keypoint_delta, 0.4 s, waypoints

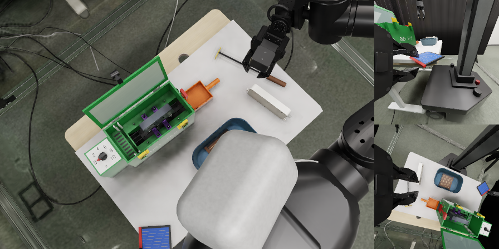R 198 950 339, -13 97 -22, -88 0 48, 29. L -168 1215 -217, 66 47 59, -35 88 -31, 34. Camera 1222, 0 98 19, 100 0 0

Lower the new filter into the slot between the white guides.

R500500501504500498497500503 L516486514503489505495509497
